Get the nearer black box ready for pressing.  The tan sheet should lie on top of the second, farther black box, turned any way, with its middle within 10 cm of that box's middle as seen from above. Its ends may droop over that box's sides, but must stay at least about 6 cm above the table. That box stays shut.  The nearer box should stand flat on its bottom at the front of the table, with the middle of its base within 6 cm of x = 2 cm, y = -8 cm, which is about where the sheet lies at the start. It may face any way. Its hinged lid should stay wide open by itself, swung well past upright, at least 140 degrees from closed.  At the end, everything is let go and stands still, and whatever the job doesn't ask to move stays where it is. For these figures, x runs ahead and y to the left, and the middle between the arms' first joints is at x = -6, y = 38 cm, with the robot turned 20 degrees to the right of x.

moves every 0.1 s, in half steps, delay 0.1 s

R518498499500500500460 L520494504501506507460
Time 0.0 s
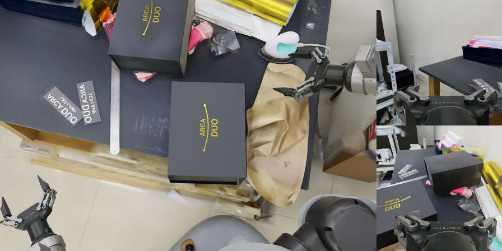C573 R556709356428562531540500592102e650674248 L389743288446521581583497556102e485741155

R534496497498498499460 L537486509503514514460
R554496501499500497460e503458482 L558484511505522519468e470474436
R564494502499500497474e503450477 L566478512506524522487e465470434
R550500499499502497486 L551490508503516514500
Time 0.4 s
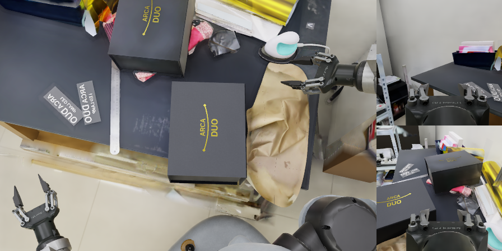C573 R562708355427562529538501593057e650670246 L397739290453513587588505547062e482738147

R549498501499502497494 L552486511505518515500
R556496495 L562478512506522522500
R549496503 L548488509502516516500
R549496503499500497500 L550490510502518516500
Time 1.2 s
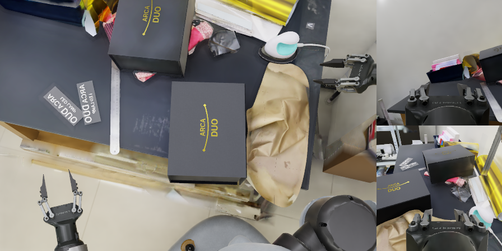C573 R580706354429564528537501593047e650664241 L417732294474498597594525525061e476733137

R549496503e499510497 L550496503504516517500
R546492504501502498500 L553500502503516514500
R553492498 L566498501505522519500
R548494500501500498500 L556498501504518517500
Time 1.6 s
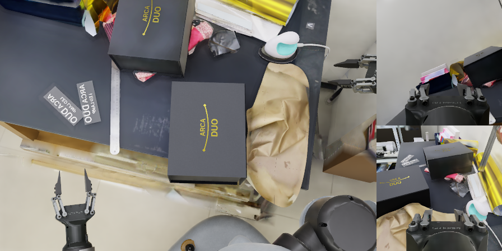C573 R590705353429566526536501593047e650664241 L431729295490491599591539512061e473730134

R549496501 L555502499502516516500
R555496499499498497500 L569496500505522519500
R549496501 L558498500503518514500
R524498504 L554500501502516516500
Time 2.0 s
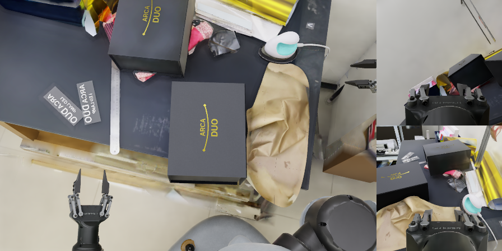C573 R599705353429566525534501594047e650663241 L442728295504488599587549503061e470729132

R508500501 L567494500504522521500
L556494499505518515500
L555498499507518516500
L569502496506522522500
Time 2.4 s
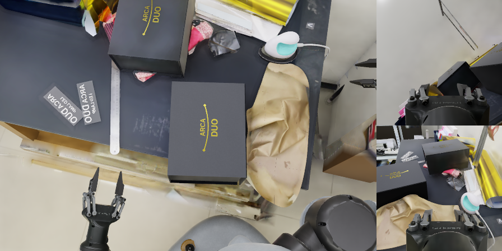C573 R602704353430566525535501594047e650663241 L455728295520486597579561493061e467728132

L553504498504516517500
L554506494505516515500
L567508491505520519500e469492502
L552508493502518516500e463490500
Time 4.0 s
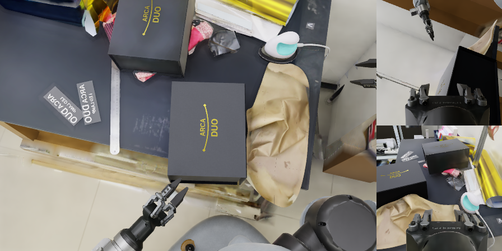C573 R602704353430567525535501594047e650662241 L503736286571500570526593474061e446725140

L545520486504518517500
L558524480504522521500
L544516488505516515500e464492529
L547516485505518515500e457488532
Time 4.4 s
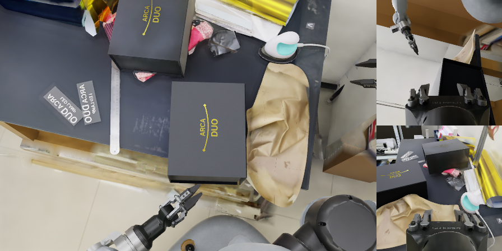C573 R602704353430567525535501594047e650662241 L513741283579508560510596474061e440725146

L556526480506522522500
L547518485505518515500
L549516492504516512500e473498541
L556528495505518519500e466498555
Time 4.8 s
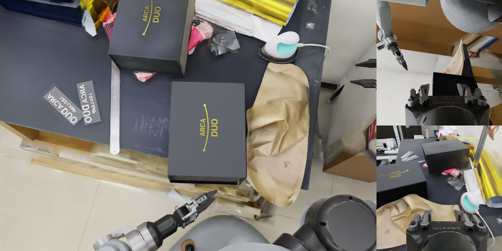C573 R602704353430567525535501594047e650662241 L523745280585516550495597477061e435725152

L551524493505516515500
L553524502503512510500
L558534511502512512500e489512563
L564534513504514512500e484508576
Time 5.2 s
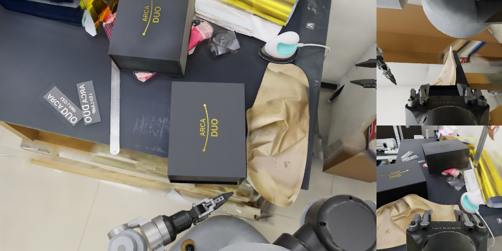C573 R602704353430567525535501594047e650662241 L532750280587523543484597481061e432726160

L536524506503508510500
L538524507501506507500
L550532514501508509500e498506564
L564532518501510507500e497506581
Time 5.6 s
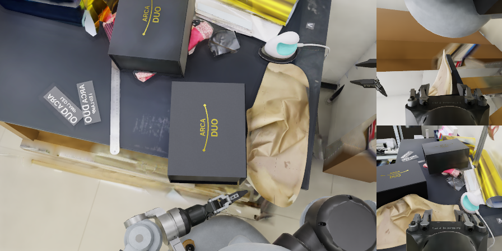C573 R602704353430567525535501594047e650662241 L543757283588529537475596484061e431728173

L556532516501508507500
L551526517
L541520515
L525514508e496496535
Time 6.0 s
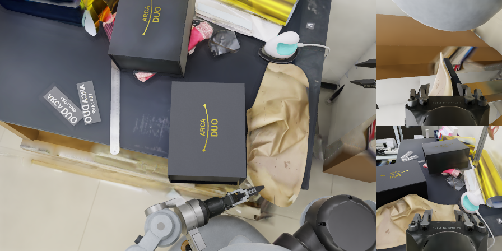C573 R602704353430567525535501594047e650662241 L554762286589532533471595487061e433731185

L522512505e490490535
L520510508
L523508507
L517506507
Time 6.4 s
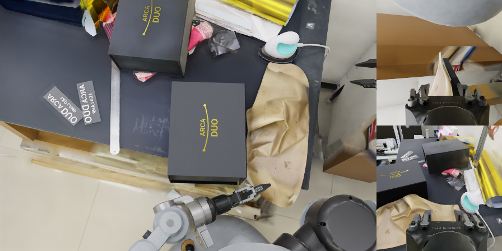C573 R602704353430567525535501594047e650662241 L559764288589532533471595486061e434731190

L514506503e499498519
L512506503e496494520
L509504504
L511502505
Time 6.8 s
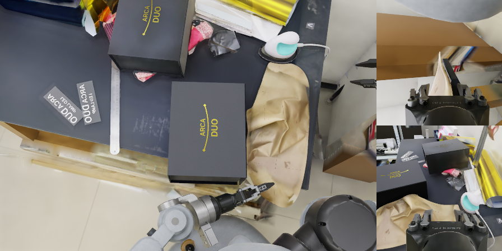C573 R602704353430567525535501594047e650662241 L561765289589532533471595486061e434731193

L512502503
L510502502
L506504500
L504502500e496496509
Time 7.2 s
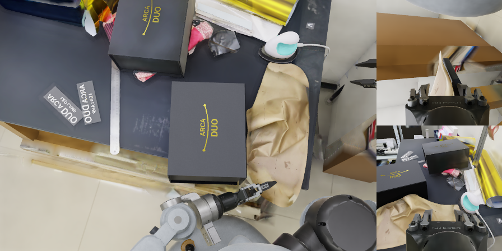C573 R602704353430567525535501594047e650662241 L563765290589532533471595486061e435731194

Le496496509
hold
hold
hold
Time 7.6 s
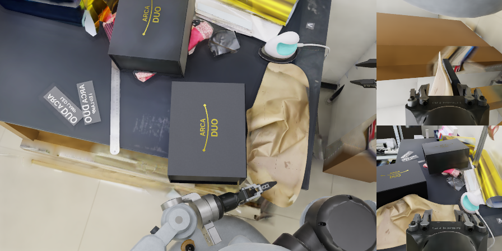C573 R602704353430567525535501594047e650662241 L563766290589532533471595486061e435731195

L500498500500502500460
L500500500500502500460
L500500500502500501460
L501500498500500500469
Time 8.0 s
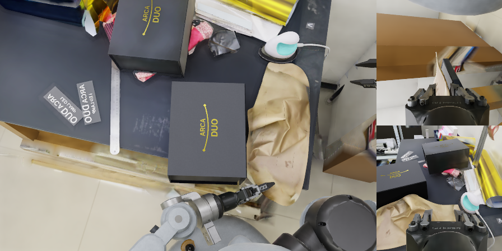C573 R602704353430567525535501594047e650662241 L563765290589532533471595486031e435731196

L501500498500500500480
L501500498500500500488
L500500500500500500488
L500500500500500500488
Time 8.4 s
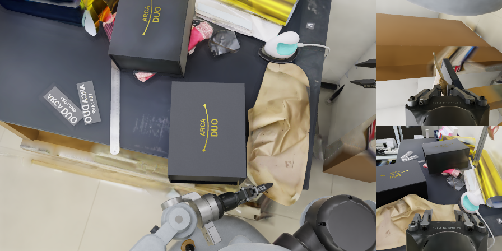C573 R602704353430567525535501594047e650662241 L563765290589532533471595487012e435731196

L500472500
L500442500
L498402504
L498384506
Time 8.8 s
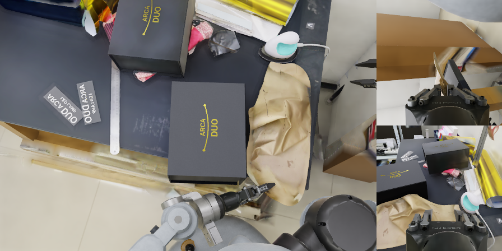C573 R602704353430567525535501594047e650662241 L564758289589533532470594485012e434730197

L501374513504504500490
L503374519504506500490
L504376532504508500490
L504384538503510499490
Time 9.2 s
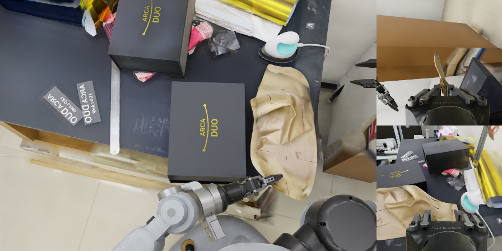C573 R602704353430567525535501594047e650662241 L564735292590533530470594486012e431725205

L504392554502510501490
L501400565502510501490
L502404574504510502490
L499410577503508503490
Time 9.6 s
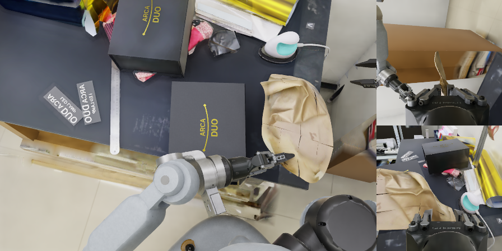C573 R602704353430567525535501594047e650662241 L566715300592532523470595489012e432718222

L493406569e490412582
L485402559500498500490e479408563
L475396540502490501490
L470392525502484501490
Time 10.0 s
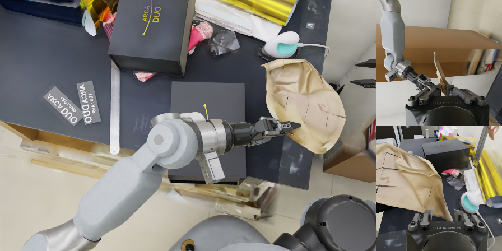C573 R602704353430567525535501594047e650662241 L564693313592532521469595489012e430701239

L466390514502482501490
L457398515502480501490e459418505
L447414524504482502490e453418494
L437430532504482502490
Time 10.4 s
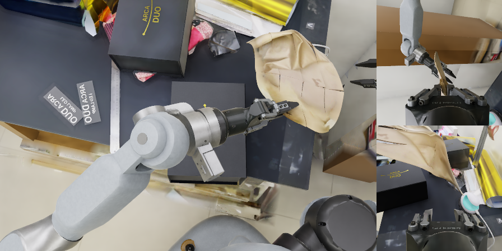C573 R602704353430567525535501594047e650662241 L556672317589532533471595485012e424688241

L436456539502482501490
L438472541502484501490e470464479
L439480542500488500490e472462480
L436484545500488500490
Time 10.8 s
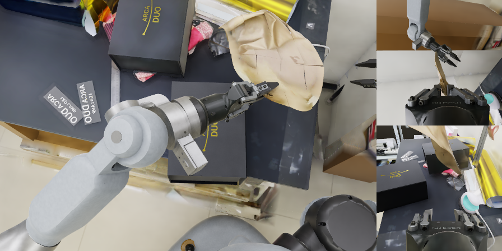C573 R602704353430567525535501594047e650662241 L544663324585532543472595483012e418680238

L438490546500488500490
L438490546500486500490
L454492533500490500490
L454492533500492500490e486480488
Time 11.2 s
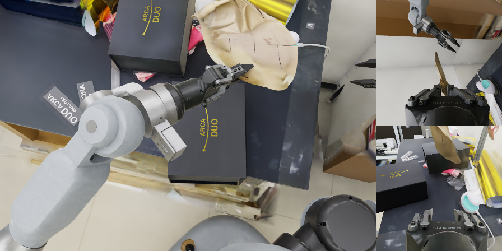C573 R602704353430567525535501594047e650662241 L532662333581532549474595481012e415676235

L447492541502492501490e484476487
L434492551502488501490
L455496536500492500490
L458496535500494500490
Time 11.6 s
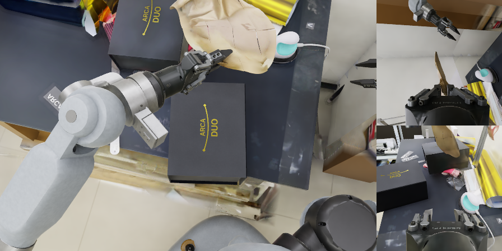C573 R602704353430567525535501594047e650662241 L523661339578532553475595480012e412674233

L448496541500494500490
L436494551500490500490
L452496537500492500490
L457496536
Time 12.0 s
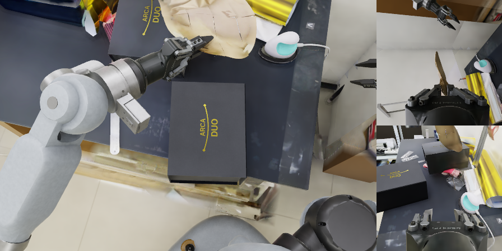C573 R602704353430567525535501594047e650662241 L514661347576533556475594478012e412673233

L449498544500496500490
L439498555500492500490e498482504
L458498539e497482501
L461500538500496500490
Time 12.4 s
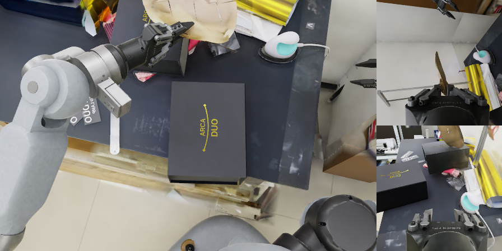C573 R602704353430567525535501594047e650662241 L504661356574533559476594478012e412671233

L453502546
L443502554501496498490
L457500543
L459504542
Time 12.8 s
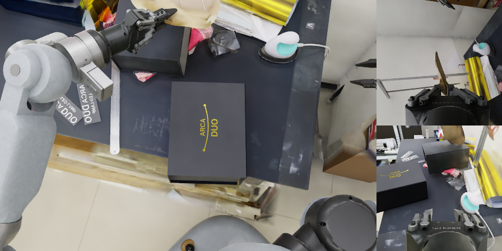C573 R602704353430567525535501594047e650662241 L495662364573532560477595477012e414669236

L455504546500496500490
L442508556500494500490e512476518
L464504535e505478509
L468520530
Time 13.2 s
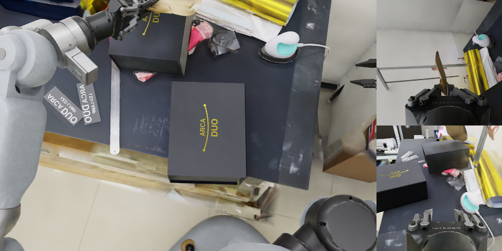C573 R602704353430567525535501594047e650662241 L487663371572532561477595477012e416667239

L467534534
L466534531
L476548522498496499490
L488560514
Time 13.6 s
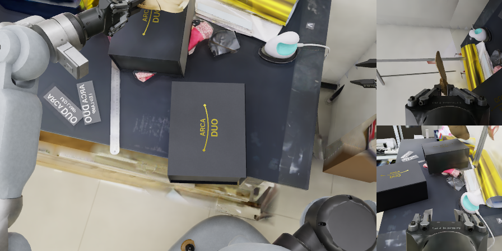C573 R602704353430567525535501594047e650662241 L481669378572532562477595477012e418667241

L496564509e499514497
L497562507e498512495
L494562504
L492572503
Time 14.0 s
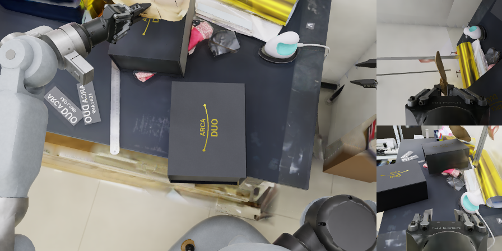C573 R602704353430567525535501594047e650662241 L480681380572532562477595477012e418671241

L495576502
L497572503
L497570503
L498570504e503512499
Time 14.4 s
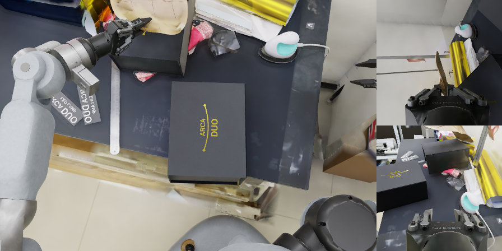C573 R602704353430567525535501594047e650662241 L479695380571532562477595477012e419677240

L500570504e503510499
L497568503
L497560503
L499556502
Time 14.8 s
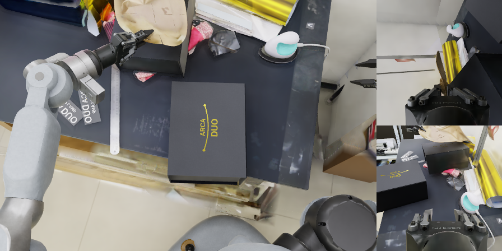C573 R602704353430567525535501594047e650662241 L479710380571532562477595477012e420681240

L499548502
L499532502e501492503
L499524502e498486504
L497522501
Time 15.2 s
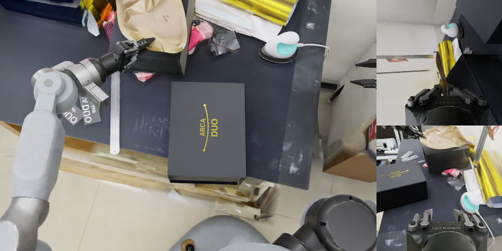C573 R602704353430567525535501594047e650662241 L479719380572532562478595477012e421683241

L499520502
L502516501
L502516501
L502516501e498488504
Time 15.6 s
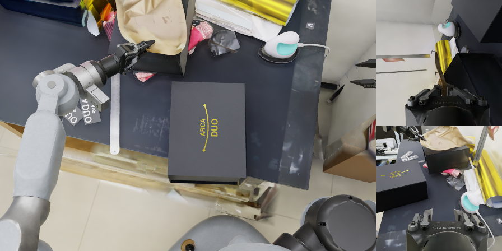C573 R602704353430567525535501594047e650662241 L479722381571532562477595477012e422683241

L502516501e498486504
L499516502
L499506502
hold
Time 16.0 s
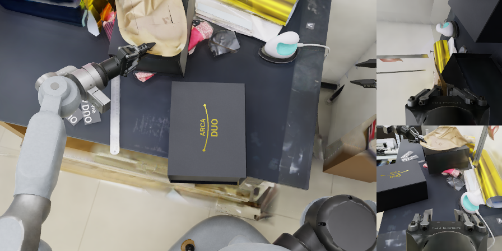C573 R602704353430567525535501594047e650662241 L479725381571532562477595477012e422682242

hold
hold
hold
hold
L500500500500500500525
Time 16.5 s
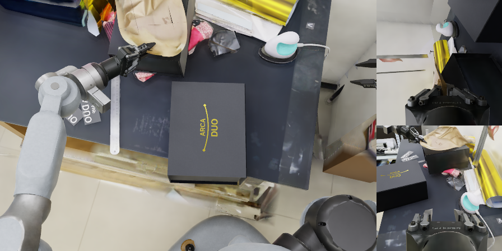C573 R602704353430567525535501594047e650662241 L479725381571532562477595477012e422682242

L500500500500500500525
L500500500500500500520
L500500500500500500506
hold
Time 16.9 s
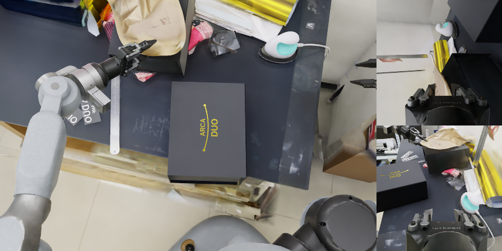C573 R602704353430567525535501594047e650662241 L479725381571532562477595477034e422682242

hold
hold
L484492487
L468486472
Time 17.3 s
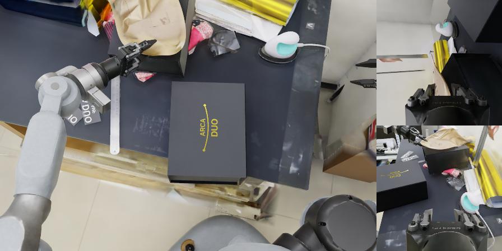C573 R602704353430567525535501594047e650662241 L479725380572532562477595477035e421682241

L451480461
L451472456
L463474463
R485502500500498500500 L476478453e463476454
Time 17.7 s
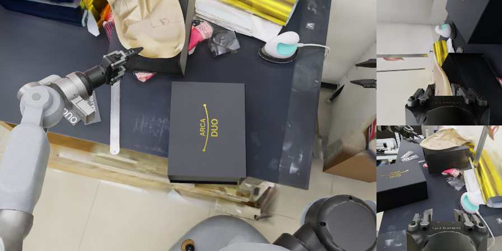C573 R602704353430567525535501594047e650662241 L471723373571533562477594476035e415680234

R469506502498494499500 L486480438503502499500e457476441
R471506501498494499500 L491488453
R467506502501492498500 L515496454503502497500
R459510500501492498500 L531496441504502495500
